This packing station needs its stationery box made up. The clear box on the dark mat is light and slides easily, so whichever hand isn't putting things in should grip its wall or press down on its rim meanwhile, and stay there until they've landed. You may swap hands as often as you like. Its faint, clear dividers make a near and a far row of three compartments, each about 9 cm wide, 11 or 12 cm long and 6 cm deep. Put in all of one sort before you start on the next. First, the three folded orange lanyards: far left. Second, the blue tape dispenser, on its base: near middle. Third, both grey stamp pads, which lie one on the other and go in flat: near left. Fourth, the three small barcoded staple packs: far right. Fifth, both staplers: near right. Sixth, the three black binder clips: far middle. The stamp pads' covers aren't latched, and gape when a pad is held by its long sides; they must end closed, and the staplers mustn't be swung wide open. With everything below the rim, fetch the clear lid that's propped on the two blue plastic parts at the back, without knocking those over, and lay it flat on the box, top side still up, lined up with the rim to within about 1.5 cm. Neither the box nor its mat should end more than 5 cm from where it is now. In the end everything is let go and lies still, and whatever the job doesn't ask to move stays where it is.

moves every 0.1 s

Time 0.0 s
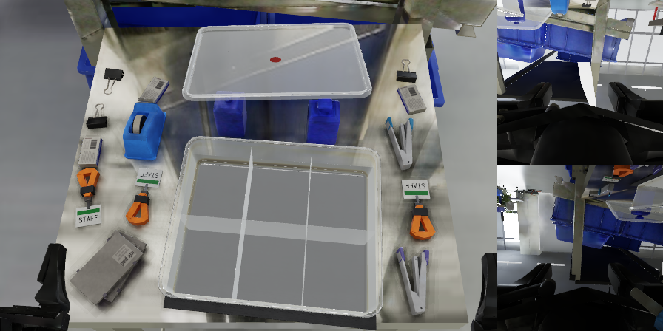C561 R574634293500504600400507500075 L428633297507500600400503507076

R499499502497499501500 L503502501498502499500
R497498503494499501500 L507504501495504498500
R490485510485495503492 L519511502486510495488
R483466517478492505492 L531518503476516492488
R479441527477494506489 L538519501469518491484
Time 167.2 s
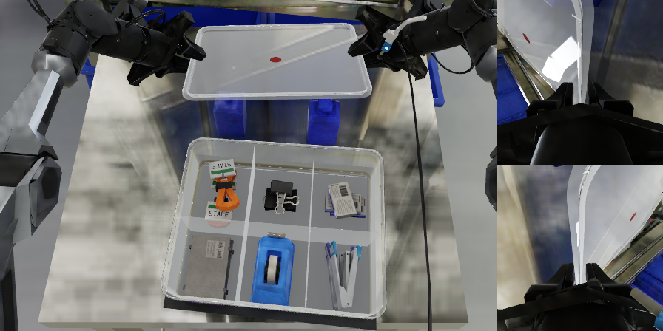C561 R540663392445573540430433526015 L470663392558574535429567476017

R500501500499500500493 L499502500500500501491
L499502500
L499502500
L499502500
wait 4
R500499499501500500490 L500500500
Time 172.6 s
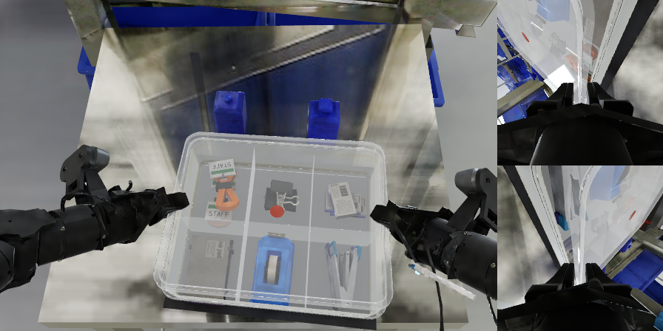C561 R539653313451561562432429516014 L469653319562562549429571499017

R501502499
R501502499
R500502498
R500502498
R500501498
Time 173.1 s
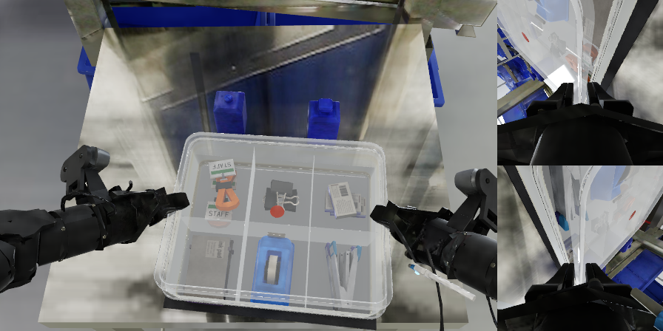C561 R539653313451561562432429516014 L469653319561562549429571499017

R500501498
R500501498
hold
R499500499500500500514 L501499499500501500514
R499500499500500500508 L501499500500501500506
R499500499500500501514 L501499500499500499511
R499497501499503504508 L501498501498497497506
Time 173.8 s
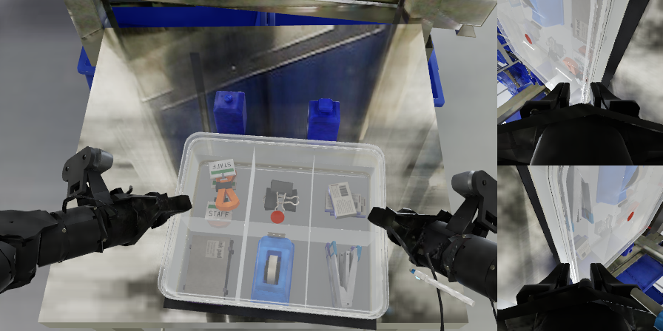C561 R539654312451562561428431512028 L469654318561563547427568503028

R498497501498503504519 L501497502498497496519
R499498501498503504515 L501498502498497497515
R502495501499502503507 L498495502498498497507
R505493501 L495493502
R514483501 L486483503
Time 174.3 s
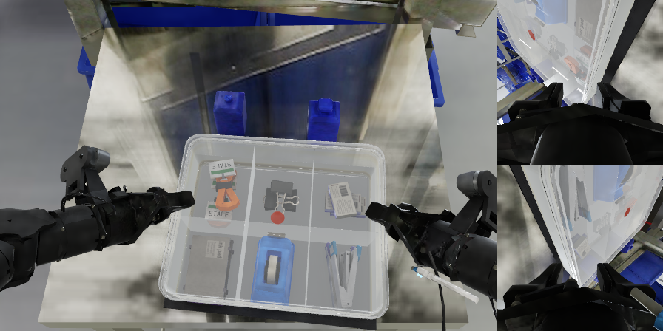C561 R540653312451561562432429516045 L468653319562563547429570499045

R522474501 L478475504
R525467501 L475467502
R525466500501499498500 L475465500
R519472501 L481472499
R515479502 L486480499
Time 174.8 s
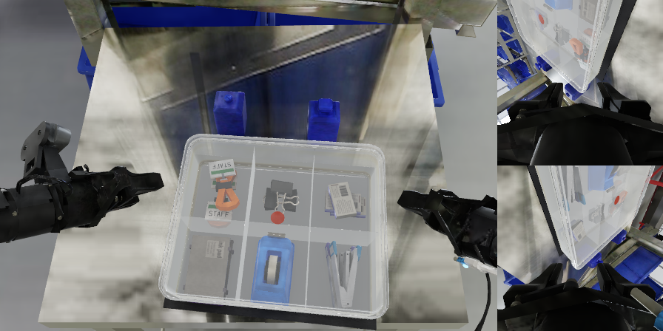C561 R548642311449562560431429514045 L460643320563563546429571500045

R510487504 L492488500
R507492505501503500500 L495492501
R505494506502503501500 L496494502502498501500
R505494507502504501500 L496495503502498501500
R504494507502503500500 L497495504502498500500
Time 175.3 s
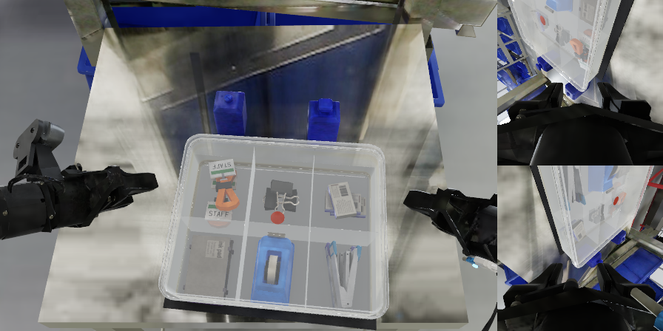C561 R549641310449563559430430514045 L459641319563564545429570500045

R504494507503503501500 L497495504503498500500
R503495507502503501500 L497496504502498500500
R503496505 L498497503
R502497504 L498498503
R502498503 L498499503
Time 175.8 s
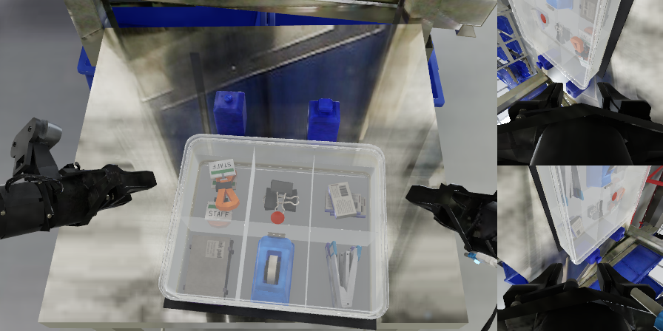C561 R550640311449561560431429514045 L459640319562563546429570500045

R501499502 L499499503
L499499502
hold
hold
hold
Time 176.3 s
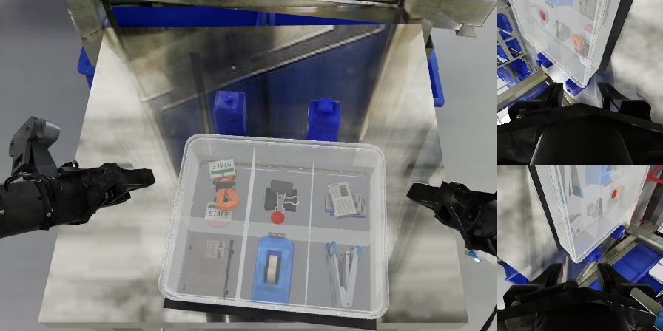C561 R550639312450561561431429515045 L458640320562563547429570500045

hold
hold
hold
hold
hold
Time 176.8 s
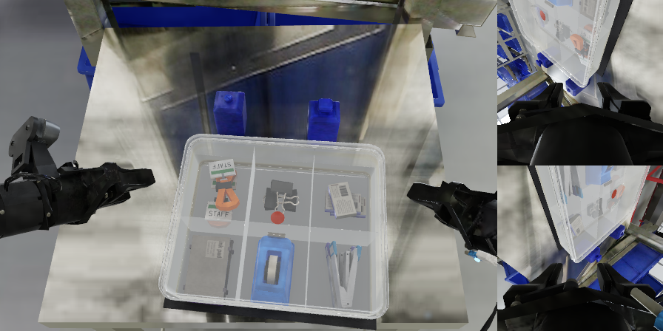C561 R550639312450561561431429515045 L458640320562563547429570500045

hold
hold
hold
hold
hold
